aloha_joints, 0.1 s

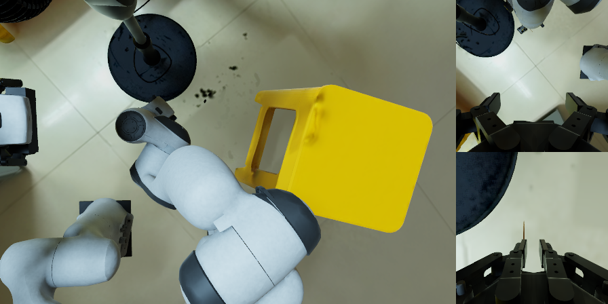R joints 1 13 34 -151 -26 160 60, 325 43 40, 1 -3 -100, -72 -70 1, 18. L joints 0 -41 0 -132 0 90 44, 322 217 451, -2 0 -100, -100 -1 2, 85. Camera 318 -89 1033, -8 -12 -99, 1 -99 12
[-0.004, -0.723, 0.001, -2.310, -0.002, 1.571, 0.767, 1.00, 0.012, 0.219, 0.598, -2.641, -0.452, 2.789, 1.043, 0.21]

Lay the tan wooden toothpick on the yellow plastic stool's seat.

[-0.004, -0.723, 0.001, -2.310, -0.002, 1.571, 0.767, 1.00, 0.039, 0.309, 0.550, -2.584, -0.503, 2.810, 1.073, 0.21]
